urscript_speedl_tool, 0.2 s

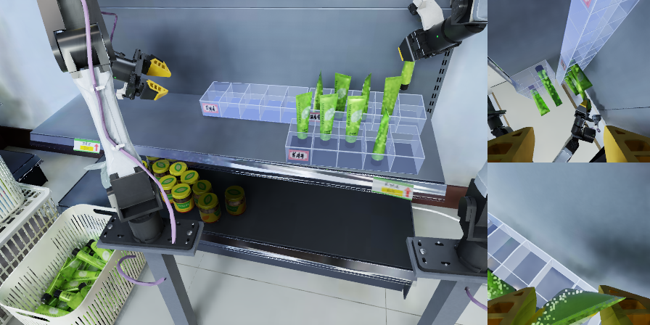R 398 368 844, -22 62 75, 94 -8 34, 38. L -236 394 817, 84 50 20, 9 -49 86, 44. Camera 1016, -5 64 77, 100 8 0

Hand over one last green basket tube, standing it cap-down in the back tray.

speedl(in_tool([-0.031, 0.004, -0.008, 0.00, -0.06, 0.10]), a=5) # right
rq_move(255) # right
speedl(in_tool([0.000, 0.000, 0.000, 0.00, 0.00, 0.00]), a=5) # left
rq_move(136) # left
